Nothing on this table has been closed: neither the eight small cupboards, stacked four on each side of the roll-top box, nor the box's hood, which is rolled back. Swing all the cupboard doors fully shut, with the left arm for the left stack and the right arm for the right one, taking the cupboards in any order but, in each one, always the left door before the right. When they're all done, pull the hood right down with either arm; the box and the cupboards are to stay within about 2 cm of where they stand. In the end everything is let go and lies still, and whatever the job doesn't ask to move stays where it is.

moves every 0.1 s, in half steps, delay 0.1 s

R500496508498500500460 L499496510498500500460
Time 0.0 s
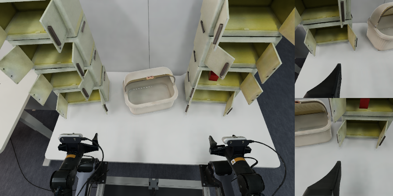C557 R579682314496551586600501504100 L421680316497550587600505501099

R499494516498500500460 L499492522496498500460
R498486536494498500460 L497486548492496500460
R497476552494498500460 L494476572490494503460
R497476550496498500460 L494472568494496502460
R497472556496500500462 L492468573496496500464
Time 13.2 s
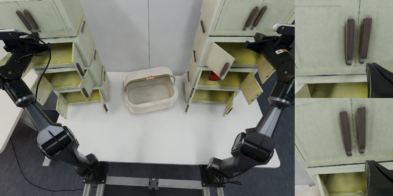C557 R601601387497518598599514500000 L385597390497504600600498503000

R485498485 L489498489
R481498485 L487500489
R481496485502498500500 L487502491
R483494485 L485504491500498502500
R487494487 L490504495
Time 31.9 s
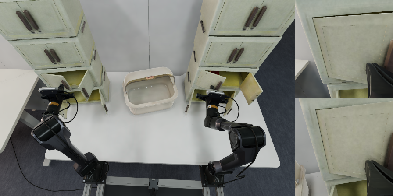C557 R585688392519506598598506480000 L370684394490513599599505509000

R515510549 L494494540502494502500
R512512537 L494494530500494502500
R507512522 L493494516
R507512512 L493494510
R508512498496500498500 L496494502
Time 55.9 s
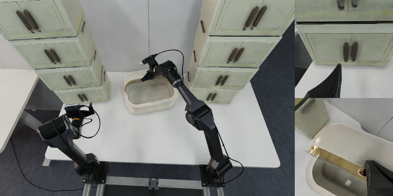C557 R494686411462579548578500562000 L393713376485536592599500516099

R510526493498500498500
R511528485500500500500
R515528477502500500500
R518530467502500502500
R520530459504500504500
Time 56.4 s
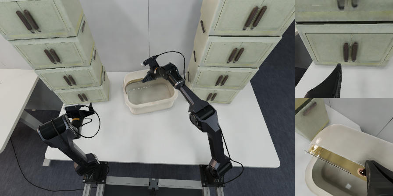C557 R495685409459575553579499562000 L393713376485536592599500516099

R519534447506500506500
R519538441508498508500
R520546435511498509500
R520552433513498511500
R522564431515498513500
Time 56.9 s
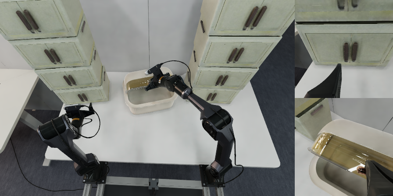C557 R498688398452564560578499563000 L393713376485536592599500516099

R522572431515498515500
R520584435517500515500
R519590439517500515500
R514566459513500509500
R512572465511498509500
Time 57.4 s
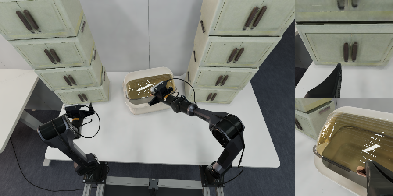C557 R500700386445549568577500563000 L393713376485536592599500516099

R512580469513500509500
R510584473515500511500
R511584481513500511500
R507554490508502508500
R506524498504502506500
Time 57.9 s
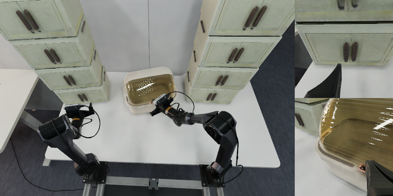C557 R501712382441536572577499564000 L393713376485536592599500516099

R509500489
R513480479496498498500
R517470455496496498540
R522462435498494498540
R518468437498492500540
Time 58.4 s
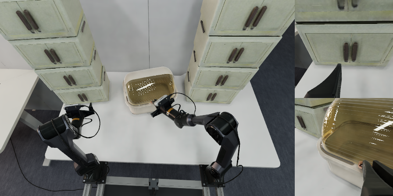C557 R503708377440537571576499565030 L393713376485536592599500516099

R517474439498492500540
R515480445498494500540
R513482445500492500540
R511486453500494500524
R512488461500496500509
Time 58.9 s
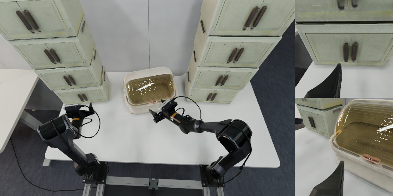C557 R505703367437537568573500568098 L393713376485536592599500516099

R508492469
R510484471500496498500
R512474469
R511480475
R507492484
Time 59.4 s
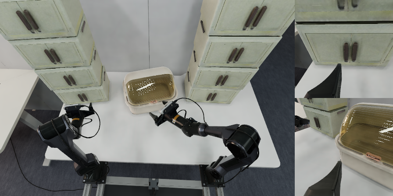C557 R506699362435537566571500570098 L393713376485536592599500516099

R508500492
R508502492
R508500494
R508500494
R506500496
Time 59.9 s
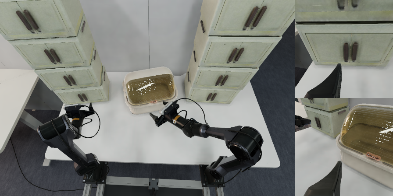C557 R506699361435538566571500570098 L393713376485536592599500516099

R504500498
hold
hold
hold
hold
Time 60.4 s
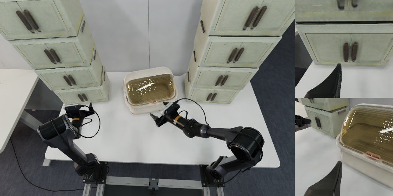C557 R507699361435538566571499570098 L393713376485536592599500516099

hold
hold
hold
hold
hold
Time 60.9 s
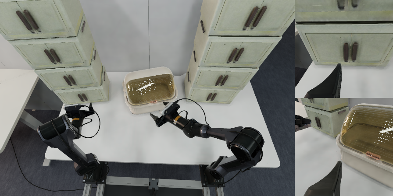C557 R507699361435538566571500570098 L393713376485536592599500516099

hold
hold
hold
hold
hold
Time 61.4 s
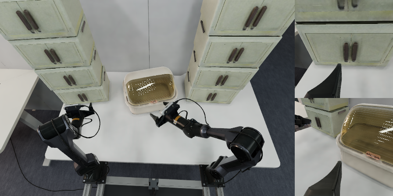C557 R507699361435538566571500570098 L393713376485536592599500516099

done
